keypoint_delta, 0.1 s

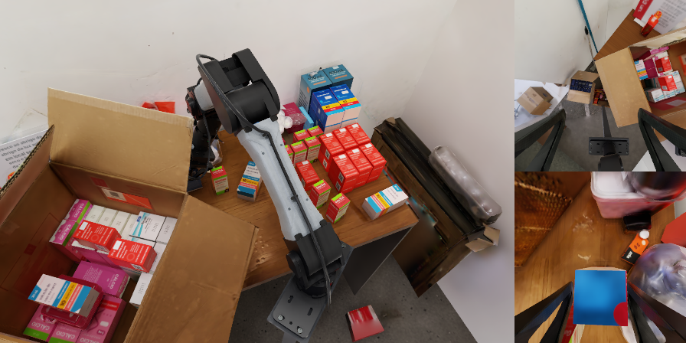R -201 745 548, -46 85 -24, -39 4 92, 71. L -398 340 -88, -38 89 23, 52 0 86, 98. Camera 831, -1 81 58, 100 1 0

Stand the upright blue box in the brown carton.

R499501499494498504500498497 L500500500502499504497500497
